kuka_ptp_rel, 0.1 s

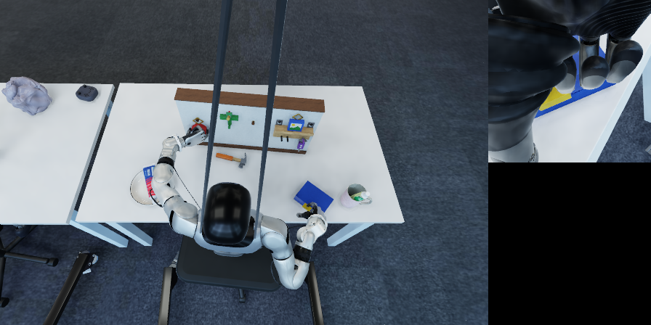R joints 43 -25 -32 -41 -33 33 52, 149 -282 57, 41 68 -61, 73 -65 -23, 57, tips -36 60 134, -34 132 130, -32 75 77, -47 78 73, -57 81 60. L joints -53 48 -70 56 96 13 58, 452 199 147, 90 9 -42, 8 -100 -5, 63, tips 8 61 136, 6 138 130, 14 81 76, 29 84 75, 42 84 66. Camera -196 -47 1057, 48 3 -88, 9 -100 2

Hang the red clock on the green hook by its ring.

R: PTP_REL {A1 0.08, A2 0.16, A3 0.14, A4 0.18, A5 -0.04, A6 -0.30, A7 -0.30}
R: GRIP(59.8)
L: PTP_REL {A1 0.00, A2 0.00, A3 0.00, A4 0.02, A5 0.00, A6 -0.03, A7 0.09}
L: GRIP(20.5)
